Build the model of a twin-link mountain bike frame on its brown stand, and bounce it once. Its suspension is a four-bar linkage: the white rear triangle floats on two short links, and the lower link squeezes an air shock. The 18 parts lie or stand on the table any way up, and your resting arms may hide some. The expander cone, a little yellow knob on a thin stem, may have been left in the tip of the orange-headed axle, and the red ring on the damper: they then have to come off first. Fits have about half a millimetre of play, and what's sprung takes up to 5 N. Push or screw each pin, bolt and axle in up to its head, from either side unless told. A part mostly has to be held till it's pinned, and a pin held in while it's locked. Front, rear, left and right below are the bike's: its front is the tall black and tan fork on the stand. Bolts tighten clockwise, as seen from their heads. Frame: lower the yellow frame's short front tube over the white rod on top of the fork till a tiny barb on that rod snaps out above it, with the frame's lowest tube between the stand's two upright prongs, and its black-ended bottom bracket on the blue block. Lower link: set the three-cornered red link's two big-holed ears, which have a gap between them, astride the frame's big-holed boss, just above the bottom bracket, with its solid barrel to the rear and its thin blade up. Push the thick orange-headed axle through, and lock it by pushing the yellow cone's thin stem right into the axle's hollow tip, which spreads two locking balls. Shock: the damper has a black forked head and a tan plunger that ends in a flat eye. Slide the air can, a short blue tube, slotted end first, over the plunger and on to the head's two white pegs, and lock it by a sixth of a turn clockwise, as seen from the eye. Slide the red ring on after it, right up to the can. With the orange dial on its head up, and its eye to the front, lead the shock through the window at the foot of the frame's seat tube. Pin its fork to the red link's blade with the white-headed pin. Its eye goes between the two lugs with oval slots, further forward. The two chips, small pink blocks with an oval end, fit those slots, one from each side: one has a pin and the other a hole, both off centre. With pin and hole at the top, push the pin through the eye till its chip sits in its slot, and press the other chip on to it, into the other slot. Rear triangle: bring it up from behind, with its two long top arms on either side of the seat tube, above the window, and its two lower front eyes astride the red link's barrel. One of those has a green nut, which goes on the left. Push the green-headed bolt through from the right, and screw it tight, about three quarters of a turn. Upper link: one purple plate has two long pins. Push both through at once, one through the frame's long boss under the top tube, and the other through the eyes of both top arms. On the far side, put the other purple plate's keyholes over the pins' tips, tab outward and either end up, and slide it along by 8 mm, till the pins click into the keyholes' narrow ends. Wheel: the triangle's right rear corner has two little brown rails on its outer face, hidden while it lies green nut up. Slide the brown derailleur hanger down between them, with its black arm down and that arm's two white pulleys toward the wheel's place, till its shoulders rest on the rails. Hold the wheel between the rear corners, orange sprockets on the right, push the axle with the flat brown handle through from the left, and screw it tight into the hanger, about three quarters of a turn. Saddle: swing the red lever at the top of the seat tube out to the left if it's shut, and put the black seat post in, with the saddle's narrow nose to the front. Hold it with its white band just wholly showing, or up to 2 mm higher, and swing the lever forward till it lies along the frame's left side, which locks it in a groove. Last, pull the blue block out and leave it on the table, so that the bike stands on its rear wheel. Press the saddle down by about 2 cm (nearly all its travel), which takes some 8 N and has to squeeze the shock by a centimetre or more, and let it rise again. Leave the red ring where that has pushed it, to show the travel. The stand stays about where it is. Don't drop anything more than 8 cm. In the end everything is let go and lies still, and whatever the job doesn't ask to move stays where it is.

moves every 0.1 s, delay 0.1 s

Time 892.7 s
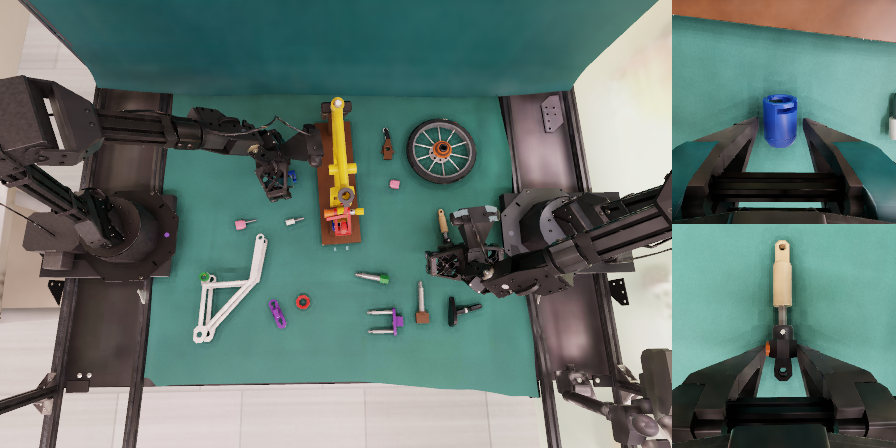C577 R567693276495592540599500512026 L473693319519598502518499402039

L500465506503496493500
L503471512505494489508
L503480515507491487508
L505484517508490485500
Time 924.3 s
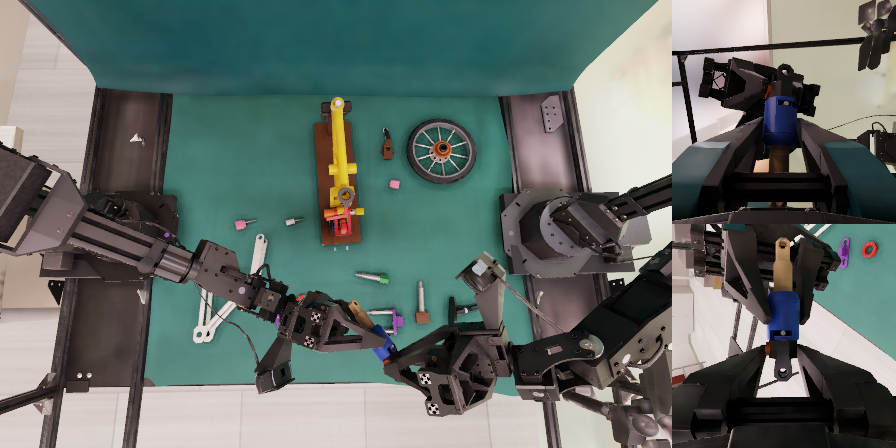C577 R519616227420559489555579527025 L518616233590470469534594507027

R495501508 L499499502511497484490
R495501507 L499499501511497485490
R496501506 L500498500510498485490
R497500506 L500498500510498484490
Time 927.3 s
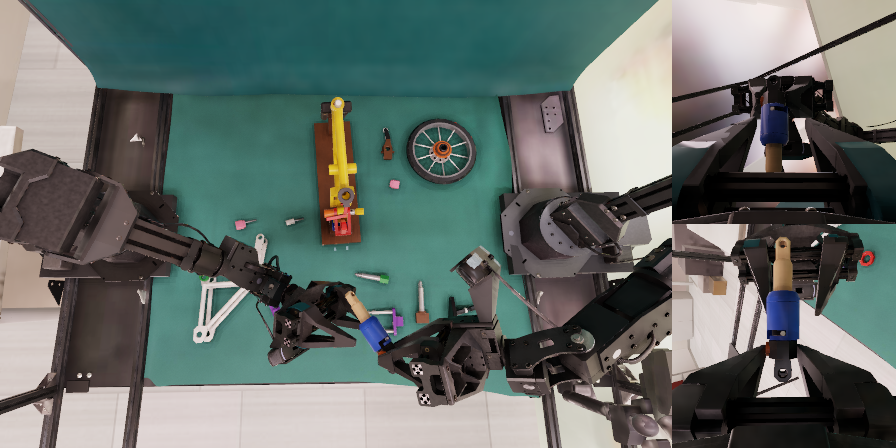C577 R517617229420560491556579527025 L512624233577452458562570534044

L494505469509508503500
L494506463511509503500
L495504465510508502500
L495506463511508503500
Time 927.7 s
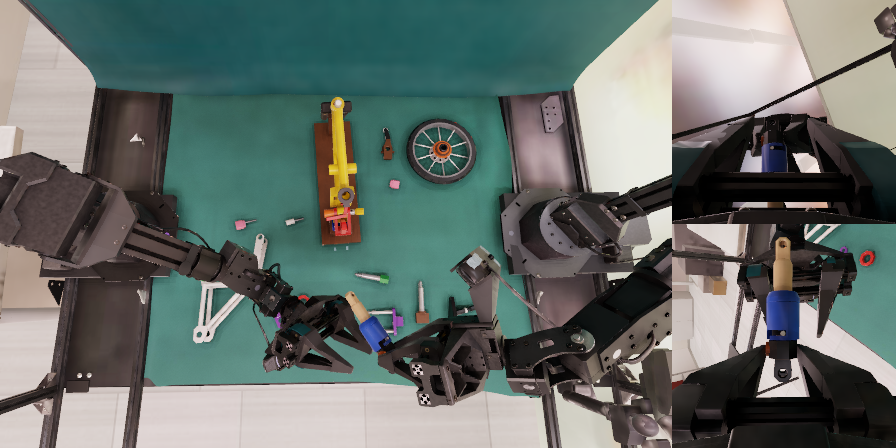C577 R517617229420560491556579527025 L511630222575464445561569538047

L497511463513508505500
L498508472510506504500
L504512482509502508500
L511517490509499512500
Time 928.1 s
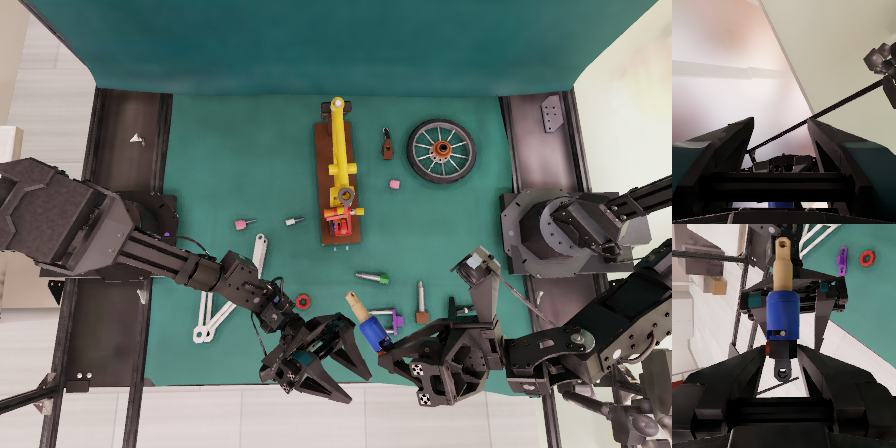C577 R517617229420560491556579527025 L511635214574478436558569544047

L514521496508496516500
L515520500507495517500
L513519502506494518500
L512518505506493518500
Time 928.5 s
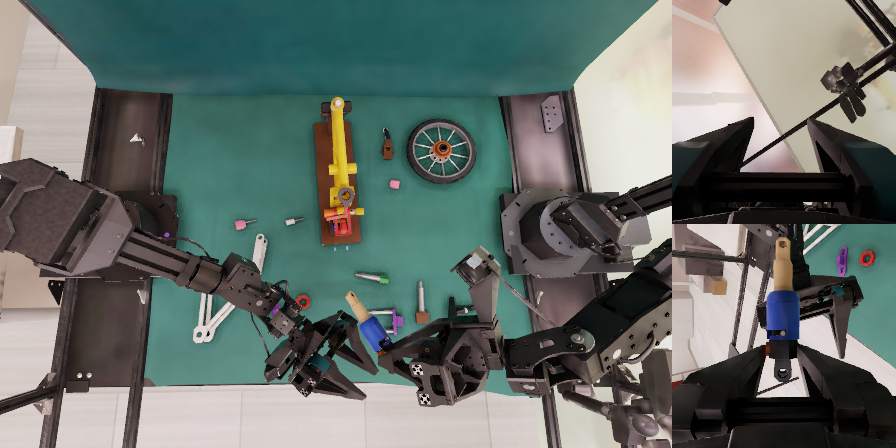C577 R517617229420560491556579527025 L516645214579499439542573554047

L509517507505493518500
L507516507505493518500
L504515508504492517500
L503514510504492517500
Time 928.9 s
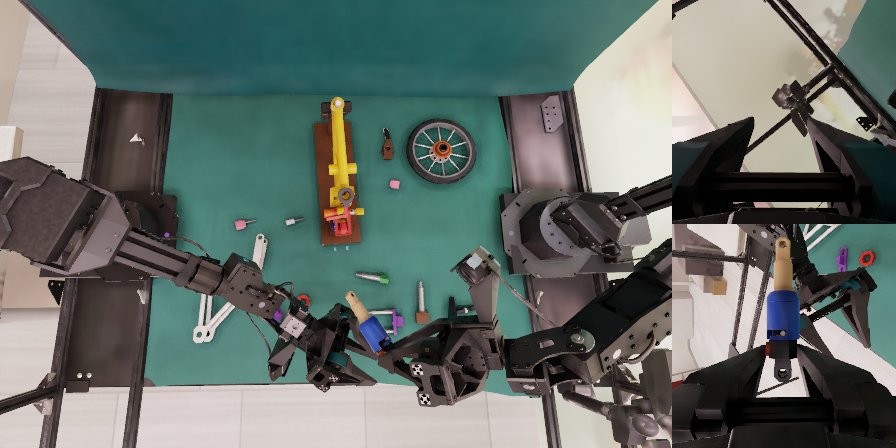C577 R517617229420560491556579527025 L519657219582527449515575564047

L500514510504492518500
L498512511504492517500
L496512512505491517500
L495511513505491517500
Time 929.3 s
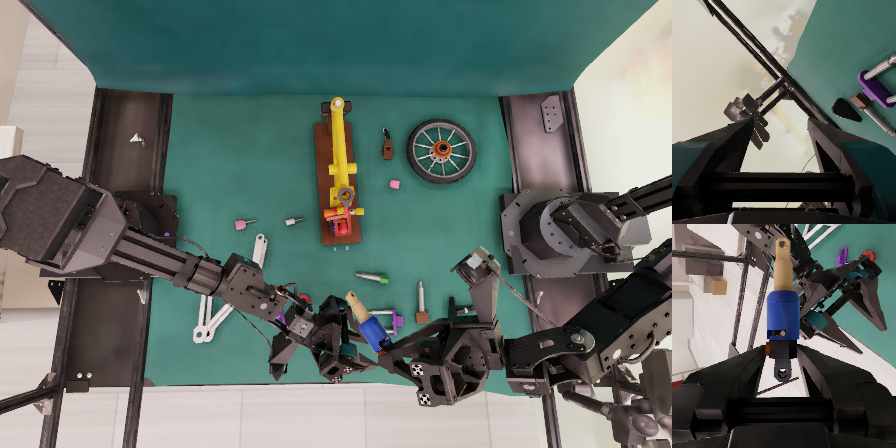C577 R517617229420560491556579527025 L519664224579546459494572569047

L493511513503490517500
L491511513503491517500
L489510513502490517500
L488510514501489517500
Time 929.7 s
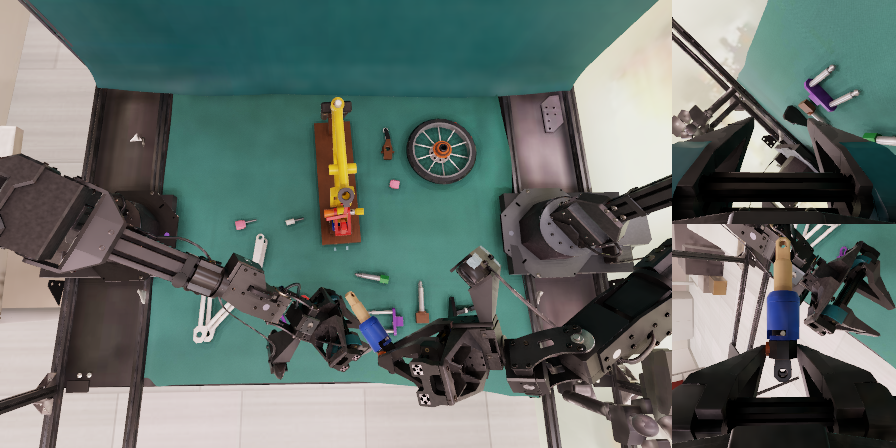C577 R517617229420560491556579527025 L515673231568568474466561571047

L486509514501489517500
L485509515501489517500
L483508515501489517500
L482508516501489517500
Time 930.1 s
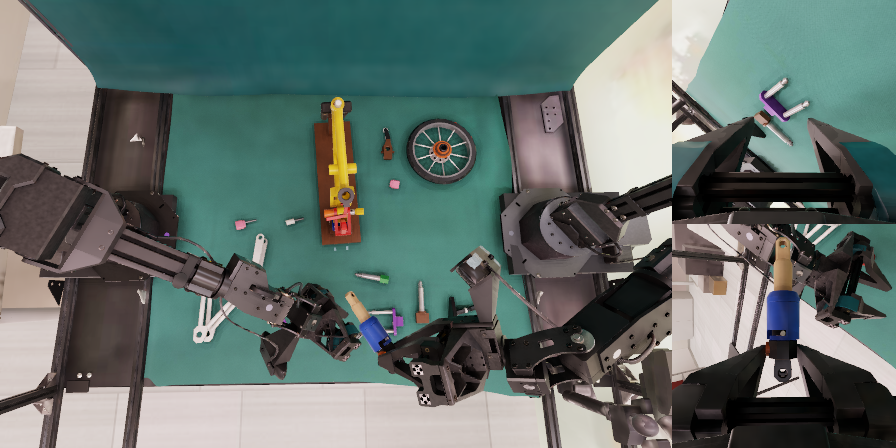C577 R517617229420560491556579527025 L509679236554583483445549567047

L481507515501489517500
L479506514501489518500
L477505513501489518500
L475504512502489519500
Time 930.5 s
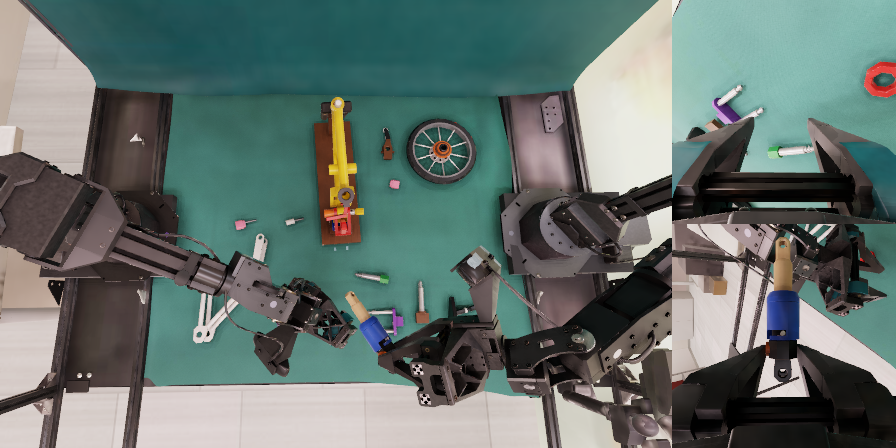C577 R517617229420559491556579527025 L501683241536593491427533560047

L474503511502489519500
L476501509502490517500
L482500506501493512500
L484500505501494510500
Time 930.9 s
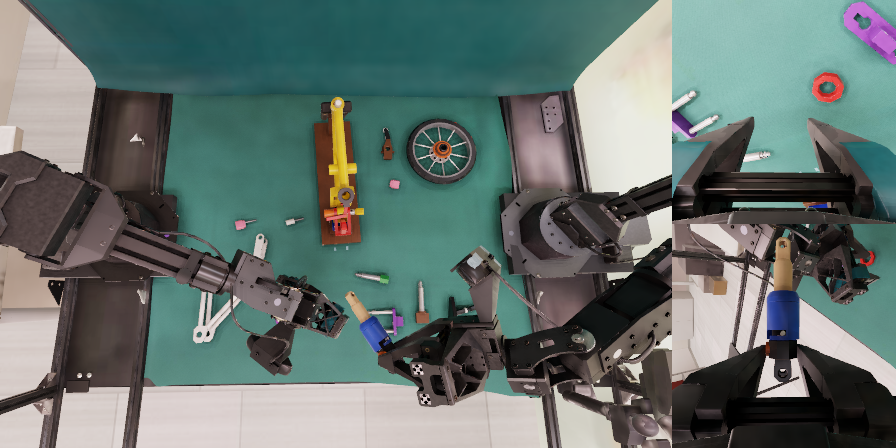C577 R517617229420559491556579527025 L493684245519598497417518553047

L486499504501495509500
L488498503501496508500
L490498502500496507500
L493499502500497505500
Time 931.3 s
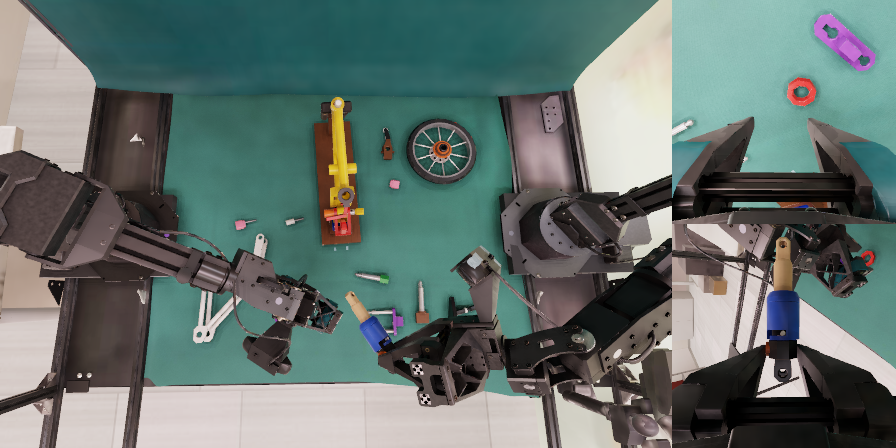C577 R517617229420559491556579527025 L488684246507600499413507548047

L493499502500497505500
L493498502500497505500
L492498501500497506500
L494498501500497504500
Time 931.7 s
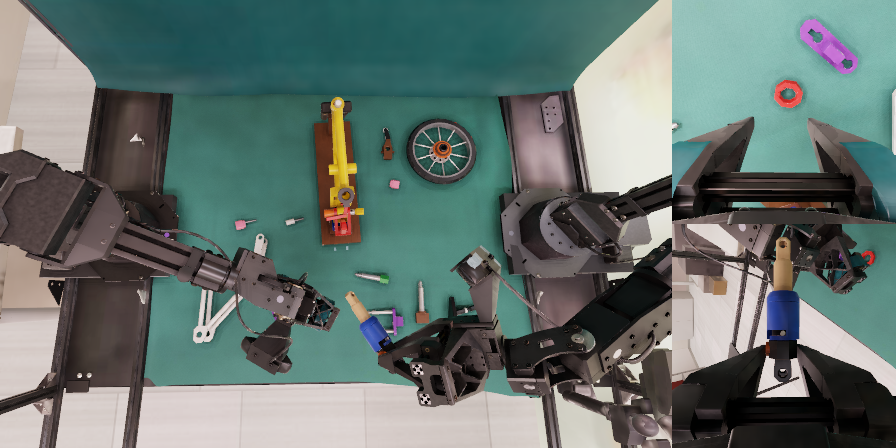C577 R517617229420560491556579527025 L485684247502600499411502546047

L498499500
hold
hold
hold
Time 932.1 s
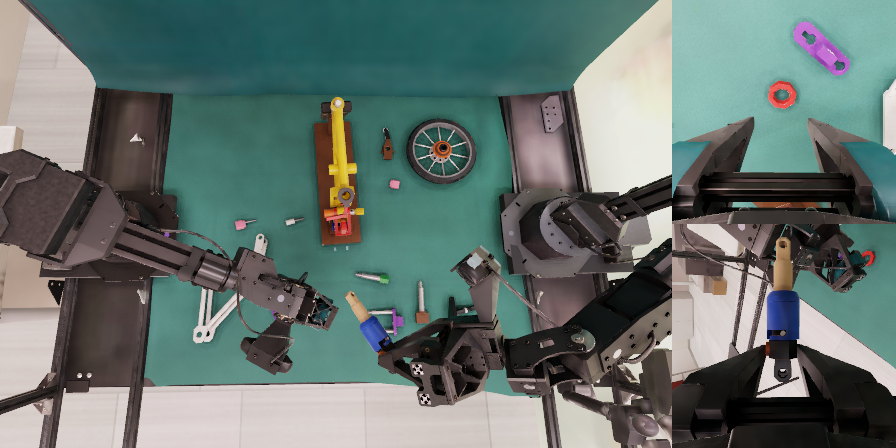C577 R517617229420560491556579527025 L484683247500600500410500544047

L500502499500494501500
L499506499501489501500
L499509499501486501500
L500510500501486500500
L499510499502487500500
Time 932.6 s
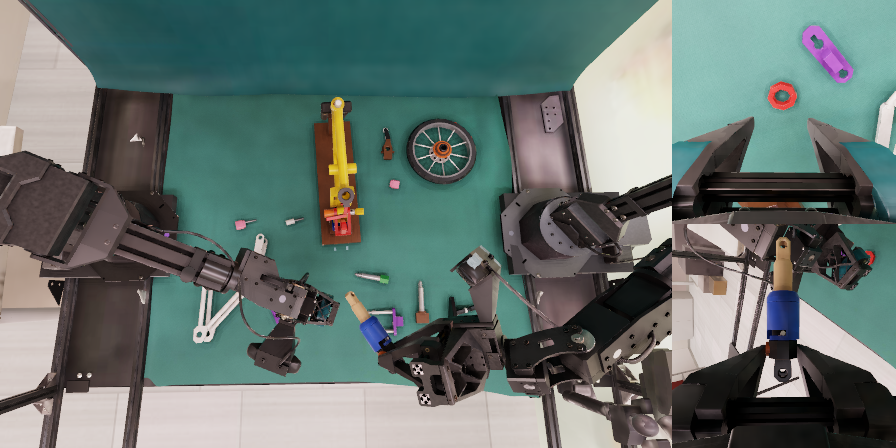C577 R517617229420560491556579527025 L484684247500600500405500531047

L498511500502487500500
L497512499502487501500
L496512498502487501500
L495514498502493501500
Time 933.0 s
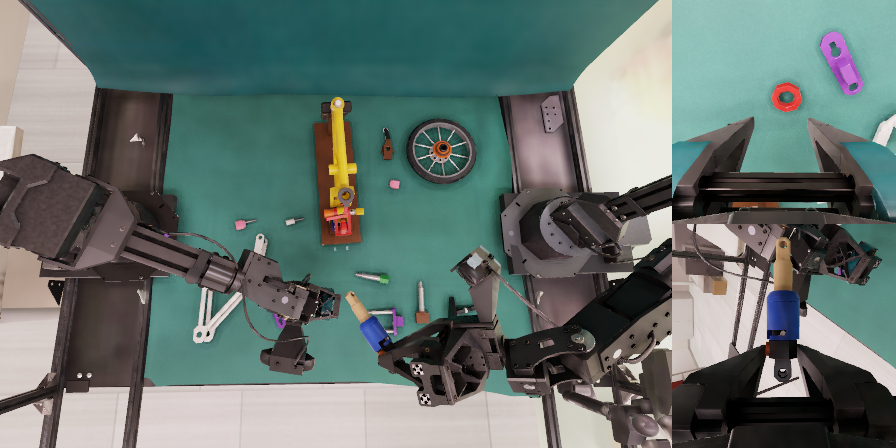C577 R517617229420560491556579527025 L485687248500600502400500509047

L496515497
L495515498
L494514498
L494513498
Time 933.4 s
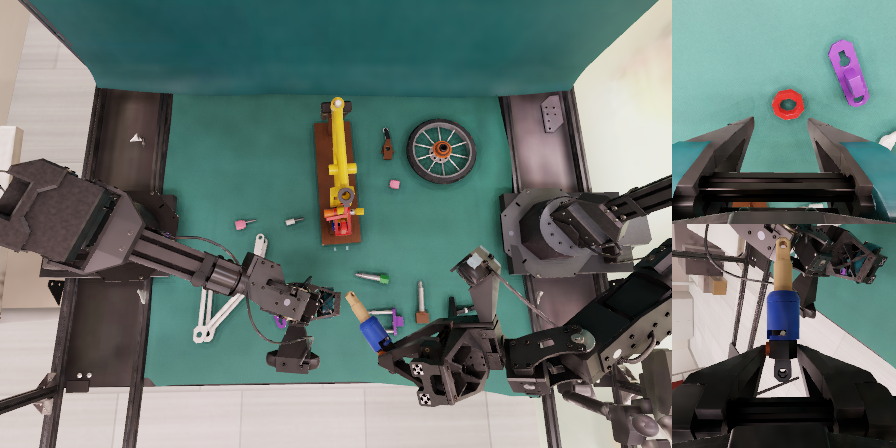C577 R517617229420560491556579527025 L486691248501600502400501507047

L495512498
L495510498
L494510498
L494509498
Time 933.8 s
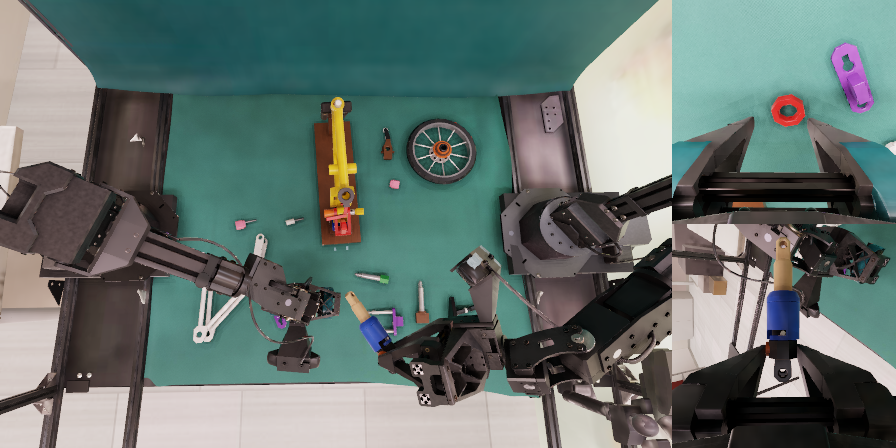C577 R517617229420560491556579527025 L486693248501600502400501507047

L494508498
L495506498
L494505499
L495504498
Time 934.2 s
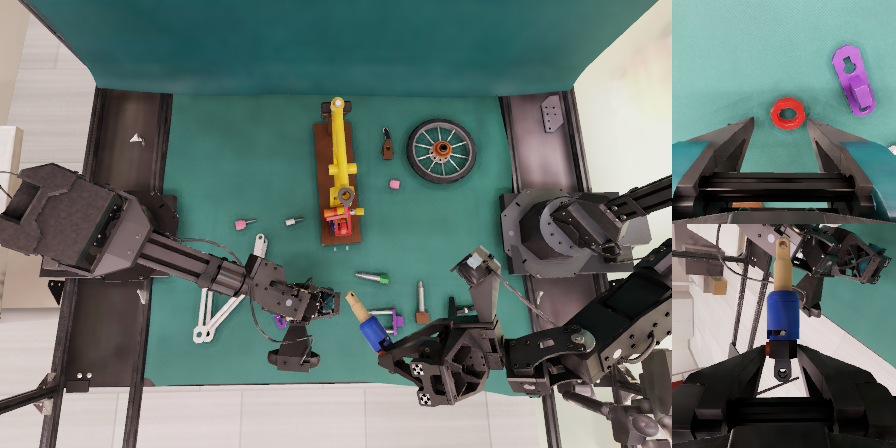C577 R517617229420560491556579527025 L485694248501600502400501507047

L495504498
L494505498
L495504499
L497502499
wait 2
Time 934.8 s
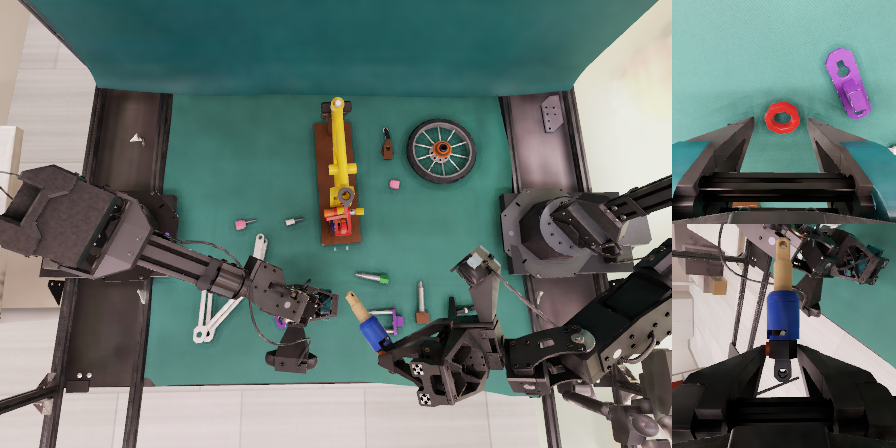C577 R517617229420560491556579527025 L484695247500600503400500508047

hold
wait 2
L501500500499500500460
L500500501500500500460
L501499500500499500467
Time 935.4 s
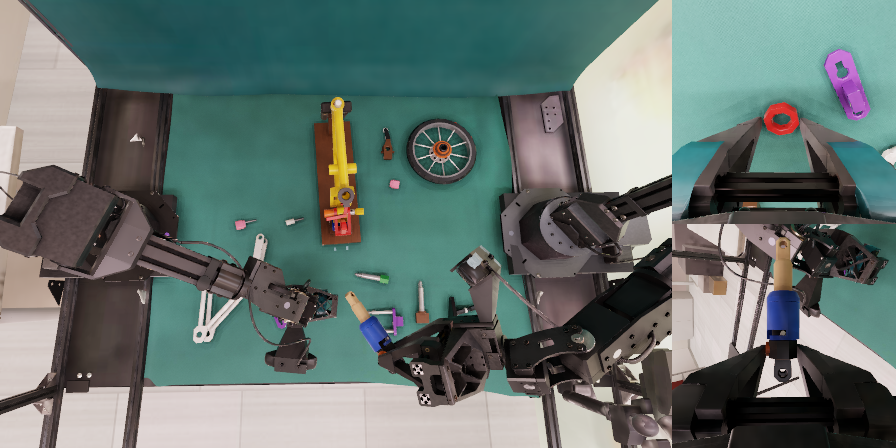C577 R517617229420560491556579527025 L484695247500600503400500508032

L501499501500500500471
L501499500500500500471
L500500500500500500471
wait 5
R506505496503497498490 L500491500
R510511493506495496490 L501481500
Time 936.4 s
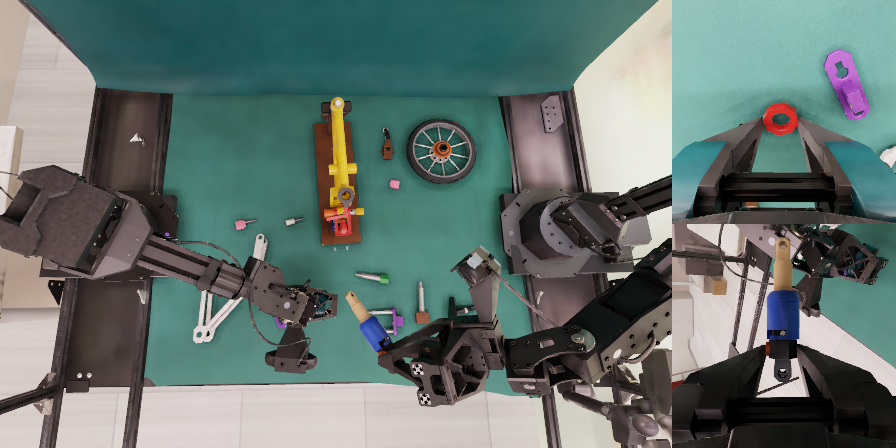C577 R517617229420560491556578528025 L484695247499600503400499508030

R518517487510491494490 L507472498498497495490
R522521483513489493490 L516464494496495490490
R526523484514488492490 L525470491493492485490
R526524484514488492490 L530479489491491482490
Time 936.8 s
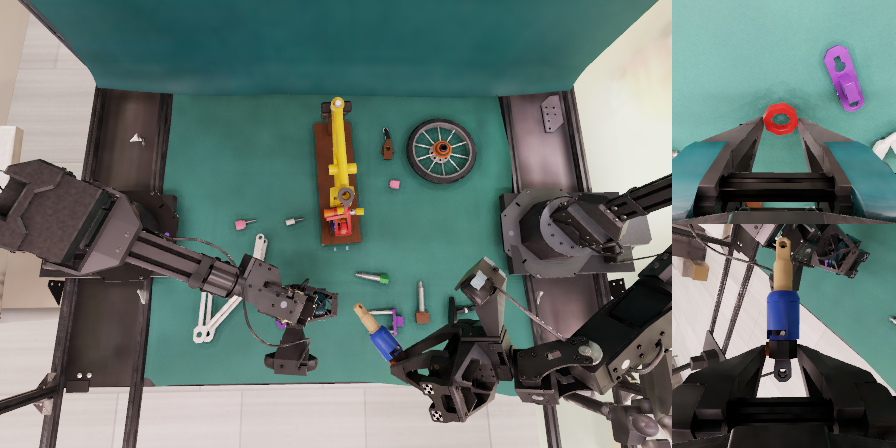C577 R523621225425565491556571542025 L485689246503600502400503504030

R527525486515488491490 L531484488490490481490
R527525486515487491490 L529486489490489481490
R528525487515487491490 L527485490490489482490
R528523488514487492490 L527483491489490482490
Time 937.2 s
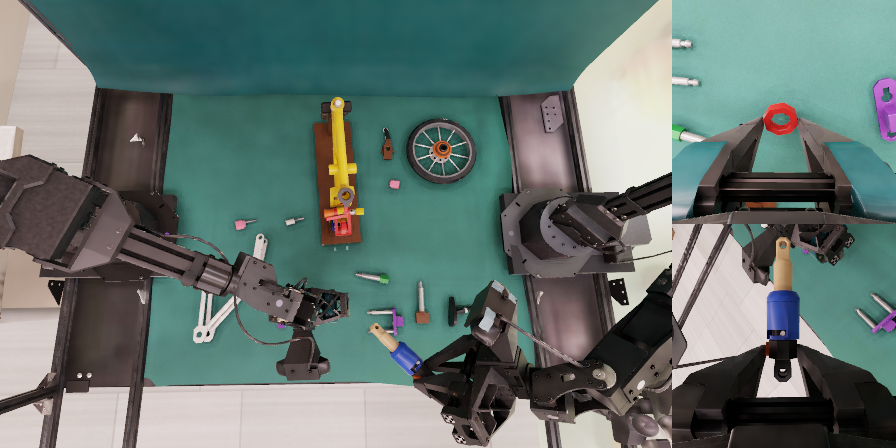C577 R533629220433574492553555564025 L496686242526596492404525488030

R528524490515487491490 L526481491489491482490
R529523491515486492490 L526479491488491482490
R527522493514487492490 L525476490487491482490
R526520494512488493490 L524474491486491483490
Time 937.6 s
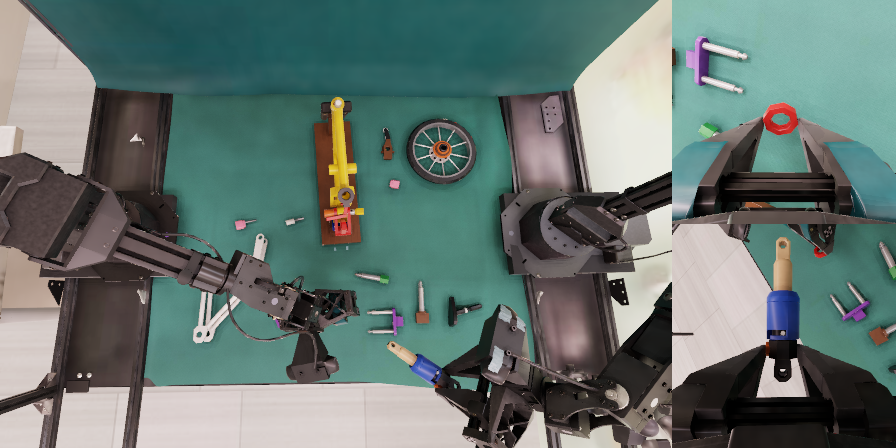C577 R541635217440580494546541579025 L504684239543589486411539476030

R521516496510491494490 L522472491486491483490
R517513497508492495490 L521471492486491483490
R510510499505496496490 L520469492485493483490
R505507500503498498490 L519468493485494483490
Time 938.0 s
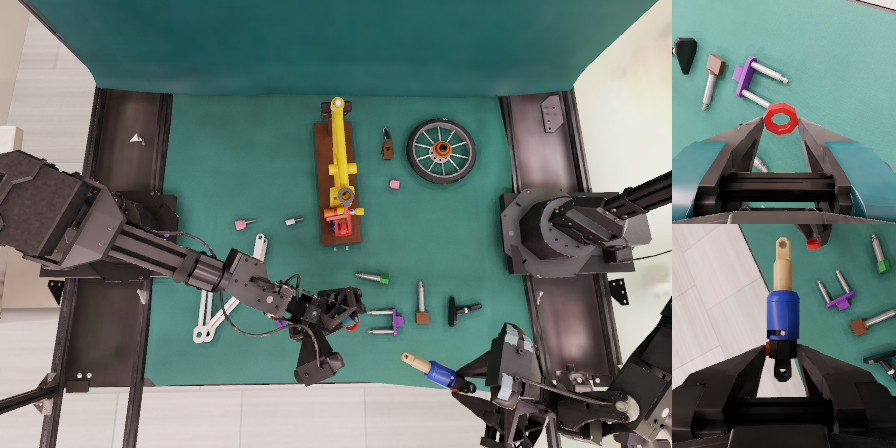C577 R548639216445584496539530587025 L511678236560577478422549460030

R503505499 L518465494484493483490
R502505499 L517464495484493483490
R502505500 L514463496483493484490
R502505500 L512462496483494484490
